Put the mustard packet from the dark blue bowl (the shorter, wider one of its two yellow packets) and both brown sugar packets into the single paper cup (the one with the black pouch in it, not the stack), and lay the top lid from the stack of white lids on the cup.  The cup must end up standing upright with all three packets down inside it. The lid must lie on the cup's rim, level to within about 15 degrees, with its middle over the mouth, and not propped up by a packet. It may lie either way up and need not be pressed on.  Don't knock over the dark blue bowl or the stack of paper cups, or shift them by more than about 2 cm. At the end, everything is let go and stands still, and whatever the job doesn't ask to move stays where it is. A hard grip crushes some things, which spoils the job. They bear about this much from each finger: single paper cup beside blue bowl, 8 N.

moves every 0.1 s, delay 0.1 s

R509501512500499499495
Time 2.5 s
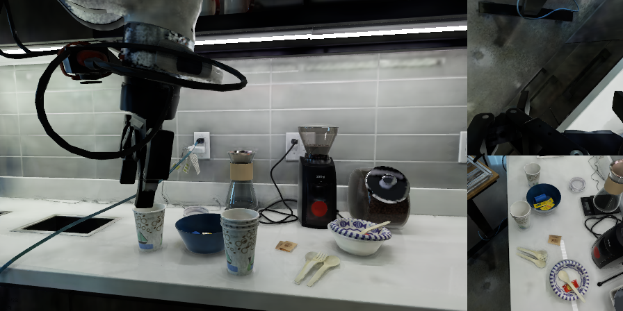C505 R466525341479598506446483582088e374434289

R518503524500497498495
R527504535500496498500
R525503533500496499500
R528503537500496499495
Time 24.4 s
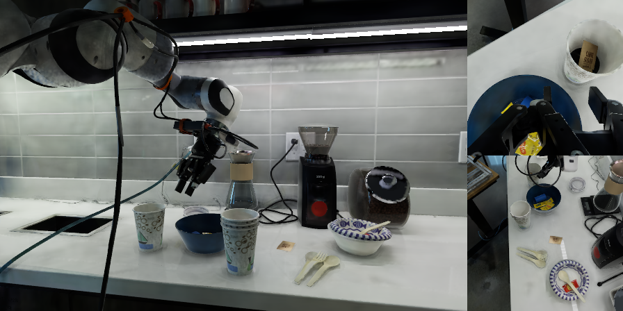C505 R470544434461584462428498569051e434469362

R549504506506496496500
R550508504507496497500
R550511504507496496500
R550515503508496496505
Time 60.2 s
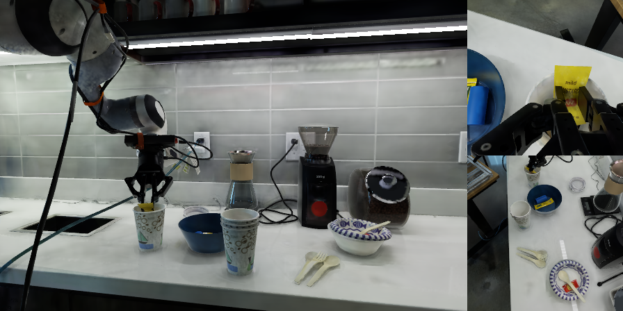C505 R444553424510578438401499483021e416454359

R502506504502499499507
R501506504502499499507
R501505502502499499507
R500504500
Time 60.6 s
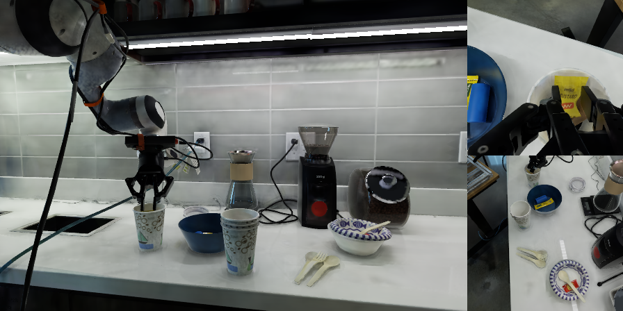C505 R445554425511578439402500482028e416455359

R500502499
hold
R500499498
R500498498
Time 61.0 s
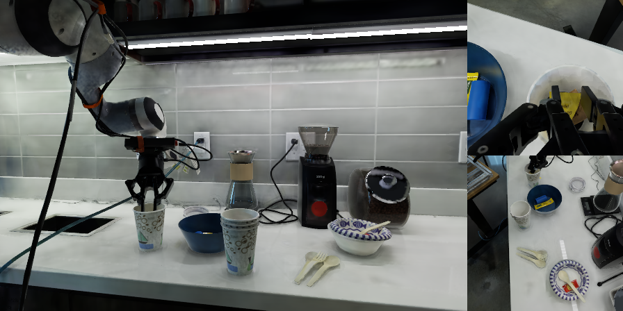C505 R445555425512579439402501482028e416454360

R500498499
R500497499
R500497499
R499498499
R499499499
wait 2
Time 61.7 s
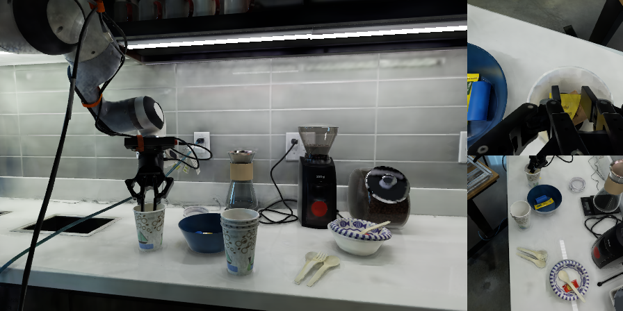C505 R445554425512579439402501482028e416454359

hold
hold
R500483501
R501466502
R508467515506499503500
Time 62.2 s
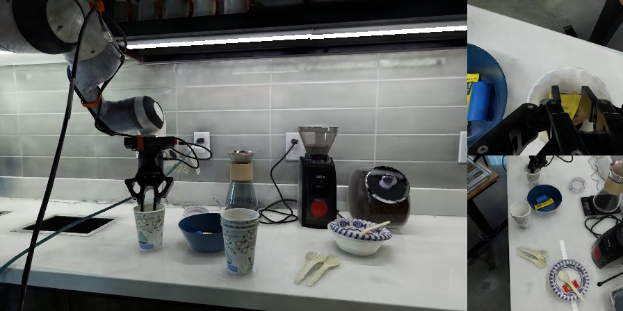C505 R445553425513579440402502482028e415453358

R515474527511498505500
R520489536515497508500
R523503541517497509500
R520510535514497509500
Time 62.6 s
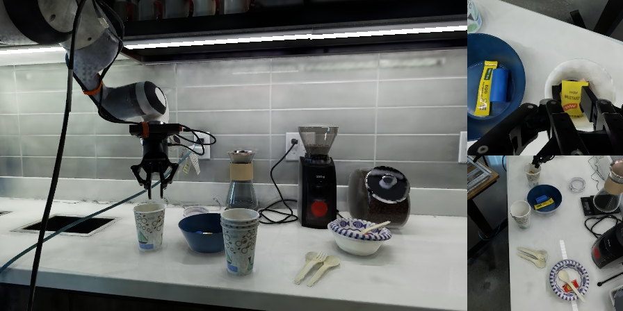C505 R450546434512587452402502479028e416451356

R518513537514497509500
R516516541515496509500
R513515539514497509500
R512518542514496509500
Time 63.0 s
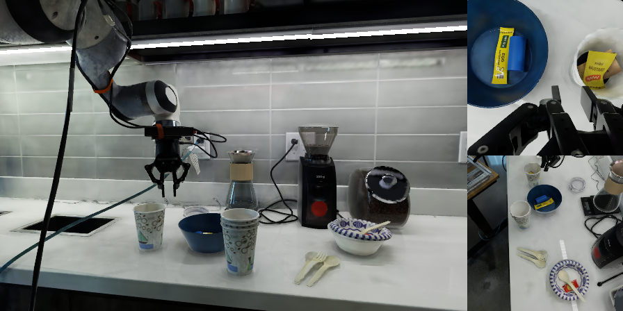C505 R456549443509594467403501476028e419452355

R511521545515496509500
R509520543514496509500
R506523545516496509500
R504525547518496510500
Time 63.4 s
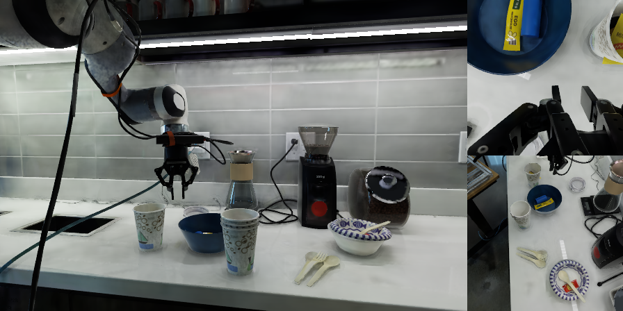C505 R460554454505598482404500472028e422454356

R502521538514496509500
R500523536514496509500
R498523535514496509500
R497522534514496509500
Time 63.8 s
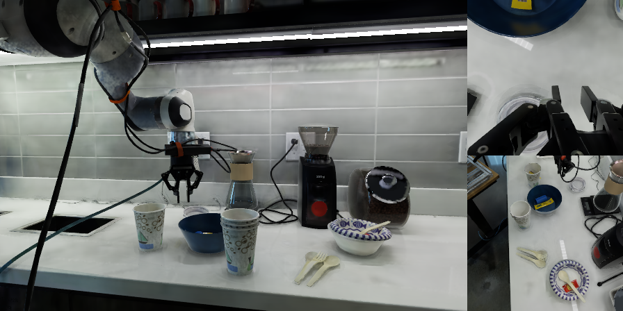C505 R461559465500600499405500469028e425457357

R496521529512497508500
R496519525510497507500
R496517521509497506500
R496514518507497506500
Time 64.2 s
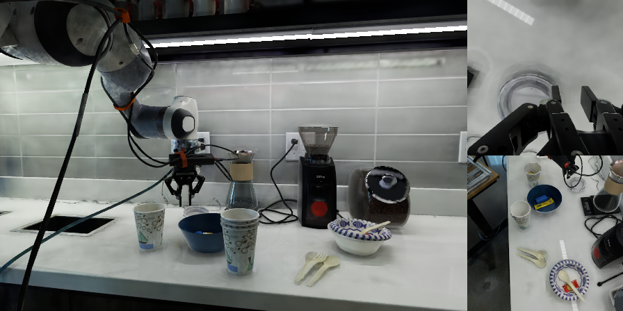C505 R461564472496599510406500466028e428459358

R496512515506498506500
R497511513505498505500
R497510513505498505500
R497510513505498505500
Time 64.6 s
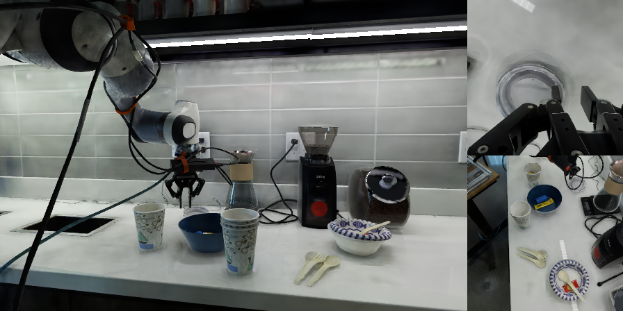C505 R460566476495599515406500465028e429461359

R497511512505498505500
R498509509504499505500
R498508507502499504500
R499506505501499504500
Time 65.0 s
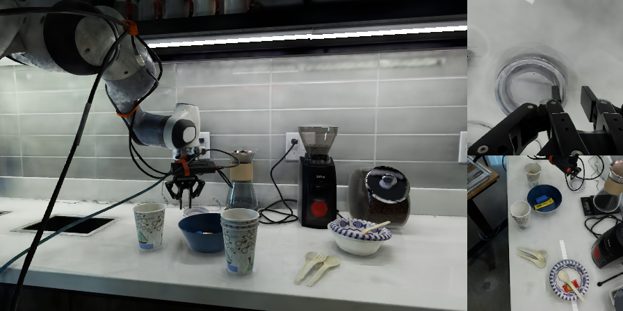C505 R460567477493598518407500464028e430461359

R498505505501499504500
R498505505501499504500
R499505505501499504500
R500504505501499503500
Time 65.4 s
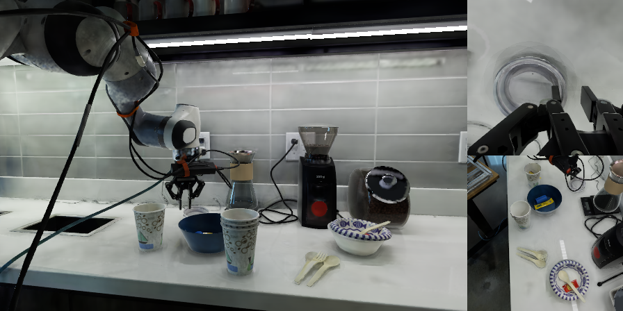C505 R459568478492598518407499464028e431462359

R501503505
R501501504
R500500503
hold
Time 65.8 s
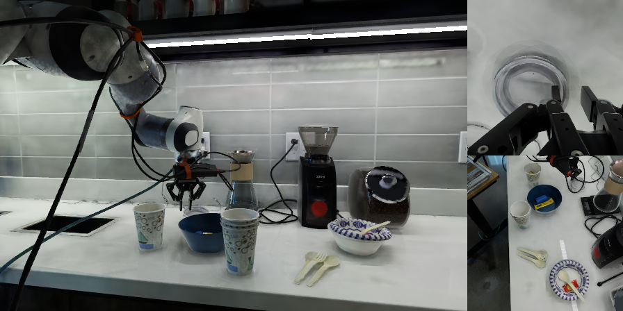C505 R460569479490598519407498463028e432463359

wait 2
R500499498
R500500498
R500500498
R500500498
R500500498
R500500498
hold
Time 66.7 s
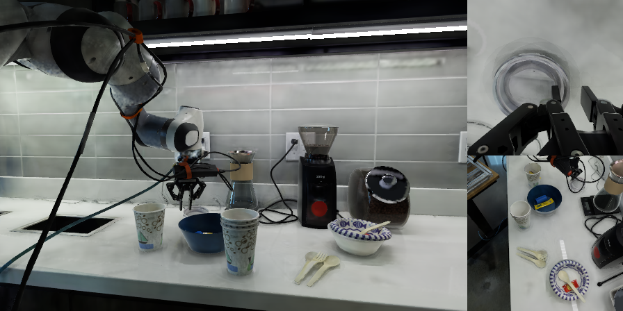C505 R460568479490598519407497463028e432464360

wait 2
R499504502499503499500
R498508505498505498500
R497511507498506497500
R498511507498506497500
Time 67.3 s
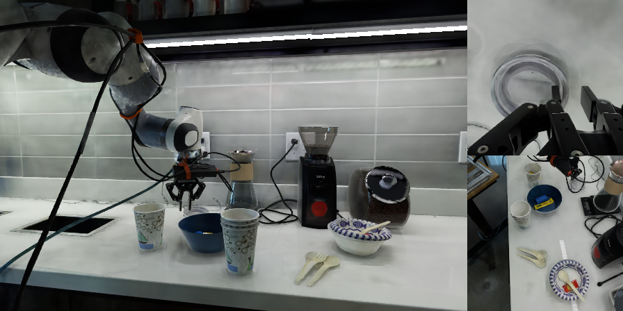C505 R459569479490598518406497465028e431464360

R500511507499504497500
R503511507499503497500
R505510507500503497500
R506511507500503498500
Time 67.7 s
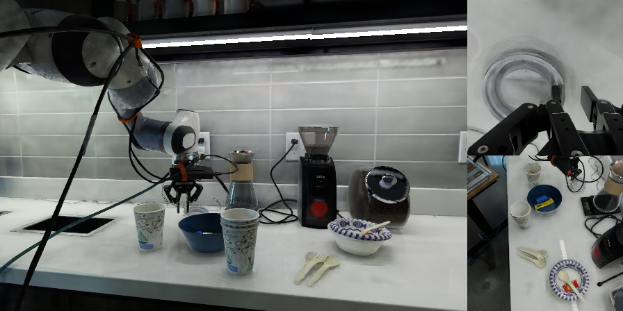C505 R457572480491598517406497466028e430465362

R506511507500503498500
R506510507500502497500
R505508506500502497500
R504506505500502497500
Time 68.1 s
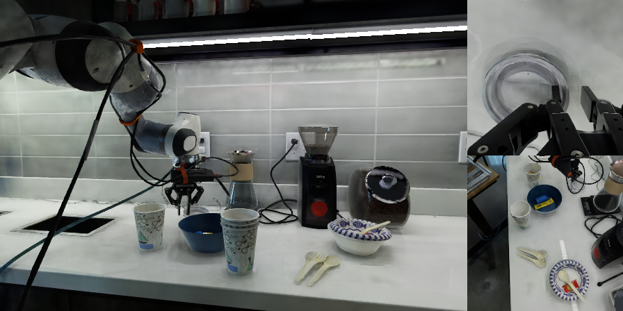C505 R458574481491598517406497467028e431467363

R504504505500502497500
R504503504500502497500
R505503504500503498500
R503503503
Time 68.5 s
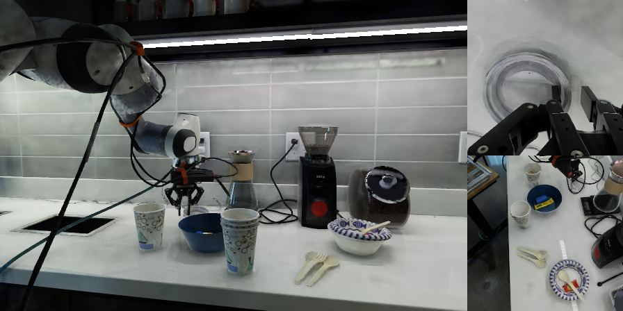C505 R458574482492598517405498467028e431468364

R502503502
R502502502
R501501502501500499471
R501500502501500499471
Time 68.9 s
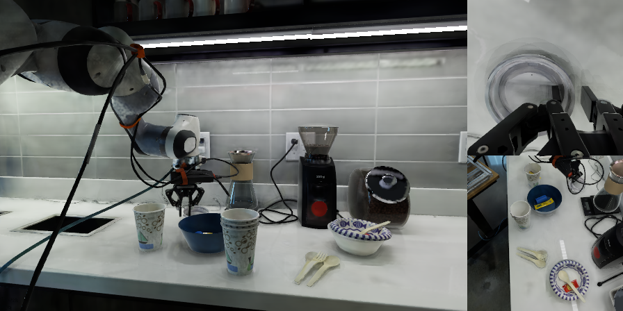C505 R459575482493598516405498469026e431468364

R500500501501500500474
R500500500501500500484
R499500499500500500489
R499500499500500500489
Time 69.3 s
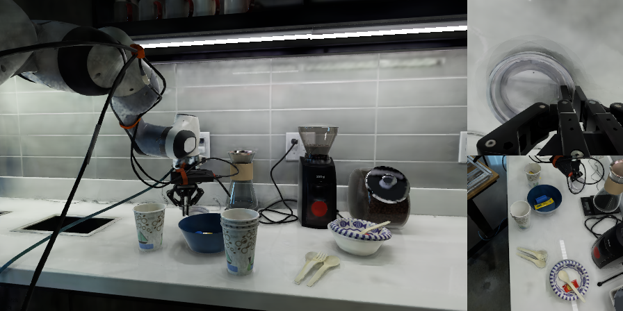C505 R459575483494598517405499469010e431468364

R499501498500500500489
R499501498
R499501498
R499501498
R499500498
R499500498
R499500498
R499500498
R499500498
R499500498
R499500498
R499500498
R499500498
R499500498
R500489496
R501478495
R508466485
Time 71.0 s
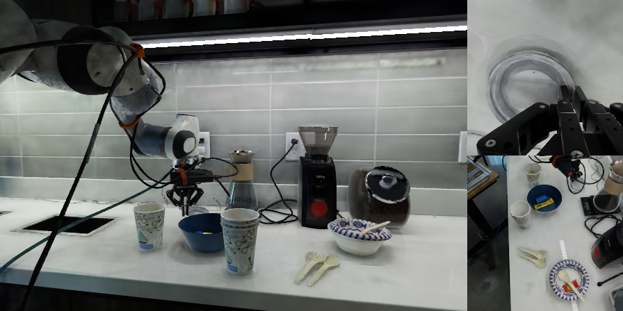C505 R459574482494598518405500469010e430467363

R514456476
R514449460
R509446449499499501490
R492446439498498500490
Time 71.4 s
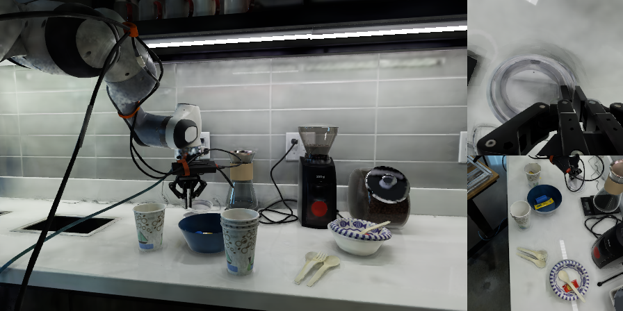C505 R464563475496598518404501471010e428459357

R478447432497497498490
R468455436497497498490
R465462441498497498490
R467468447499497498490
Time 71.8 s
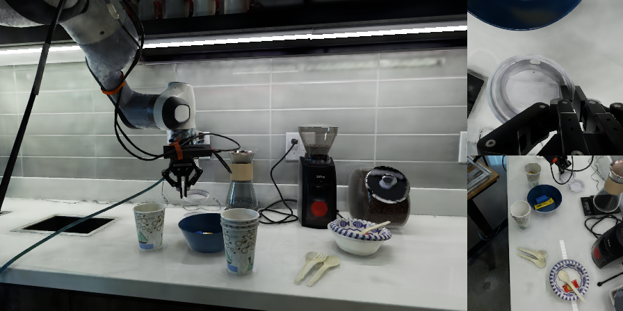C505 R459551459498599515404503471010e421445344

R475476461
R476480465500498498490
R474482468
R471482469501498498490
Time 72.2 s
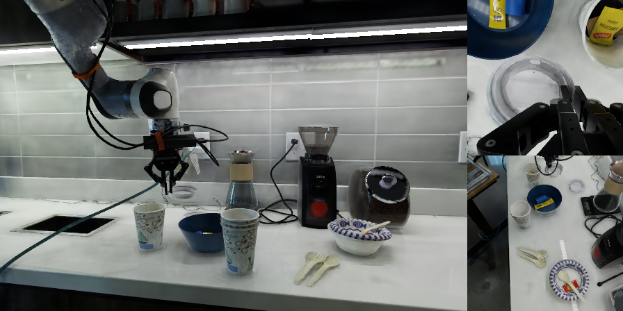C505 R451547446500599512404504471010e412437334

R475483475502498498490
R476483479502498498490
R478485483502499498490
R480487487502499498490
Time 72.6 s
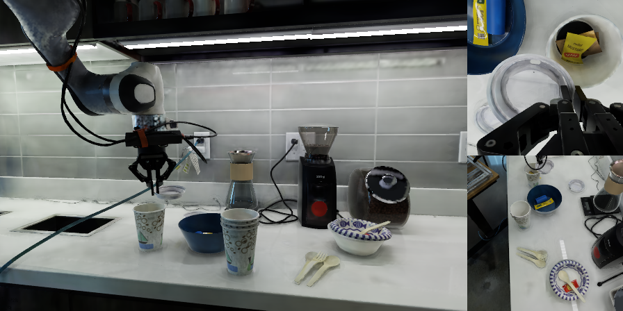C505 R444545437502599511405505470010e405433327

R481488491502499498490
R483488495503499499490
R485488498503499499490
R487488500503499499490
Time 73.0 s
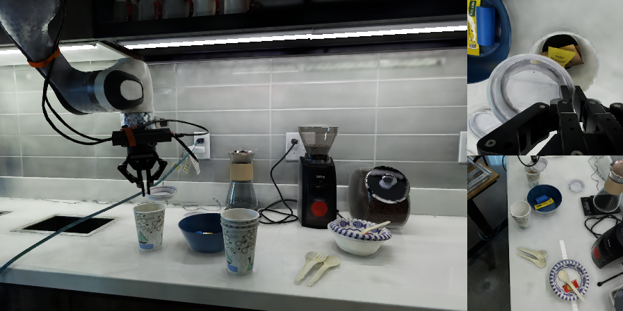C505 R441544432504599510405507471010e400432322

R487488502
R487489503
R487489504
R489489506
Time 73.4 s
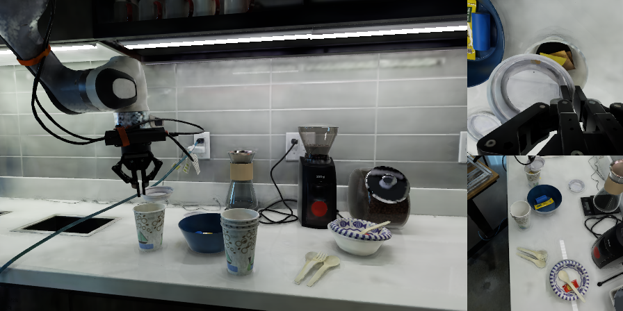C505 R439544429505599510405508471010e398431320

R491489508
R492489510
R493489511
R493489512
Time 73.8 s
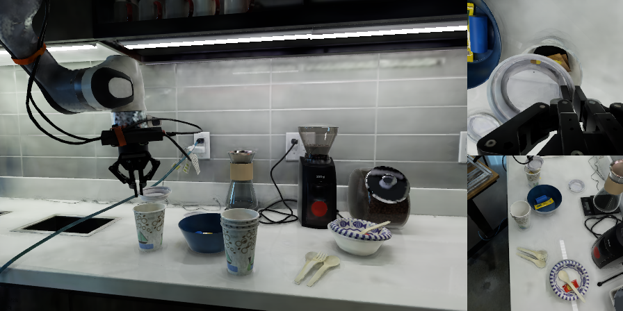C505 R438543428505599511405508471010e397431318

R494491510
R497493508
R500496506
R502498503
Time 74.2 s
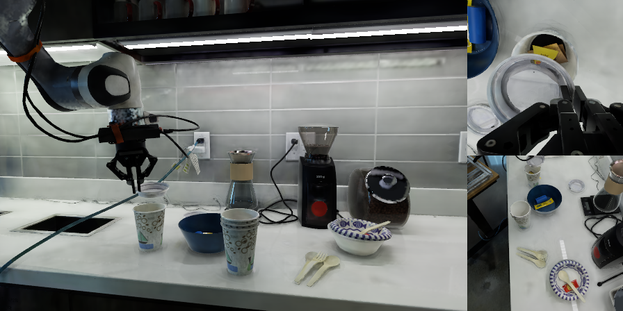C505 R436541431505599513405509470010e396431318

R502500501
R502501500
R502502500
R501502500
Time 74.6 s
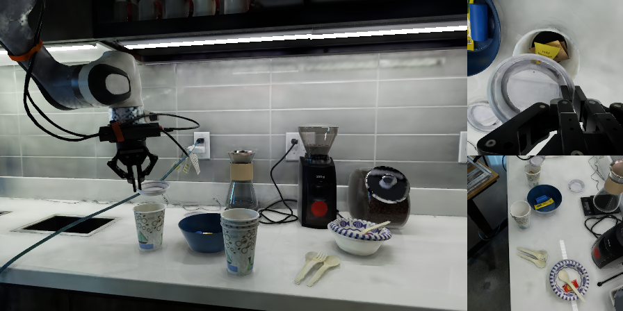C505 R436541431505599513405509470010e396431318

hold
hold
hold
hold
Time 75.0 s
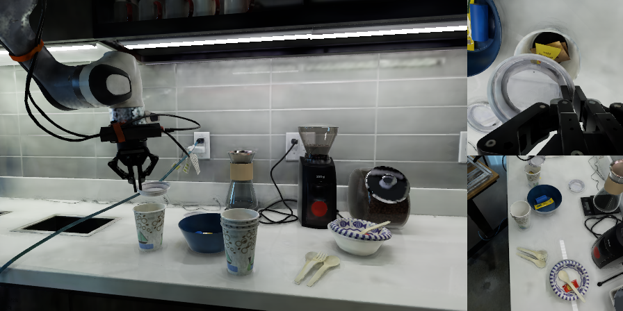C505 R436541431505599513405509470010e396431318

hold
hold
hold
hold
hold
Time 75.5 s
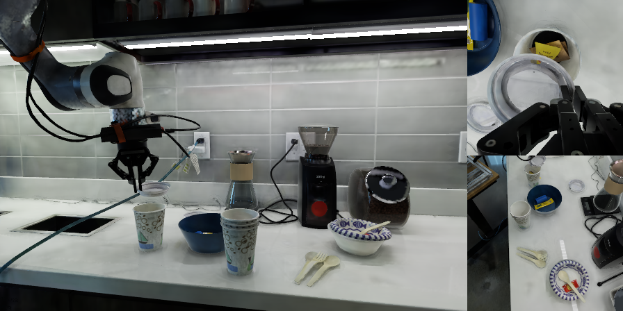C505 R436541431505599513405508470010e396431319

R498505494
R496509490501500501490
R496510488
R496512487502499501490
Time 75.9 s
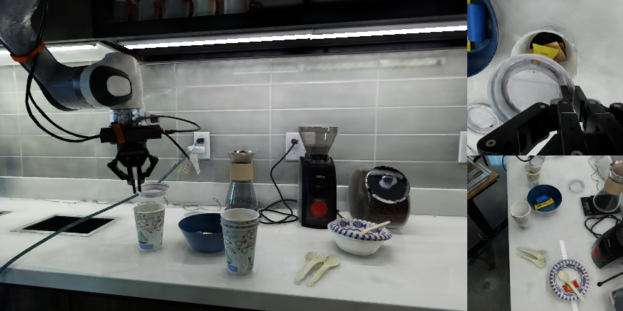C505 R435543430503599512405506470010e396431319

R498511489
R499510490503500500490
R501507491503500499490
R502506493503501499490
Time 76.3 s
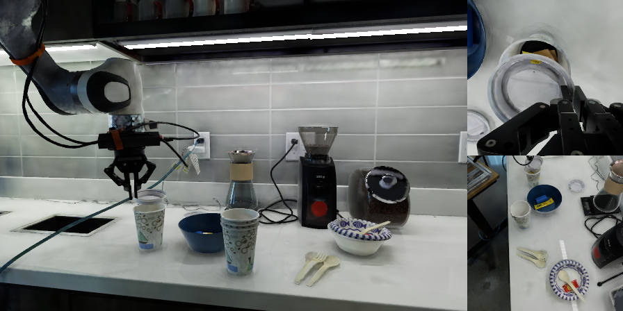C505 R434546428500599512405504469010e396431319

R503506494503501498490
R503507495503501498490
R503509496503500498490
R503507497503500498490
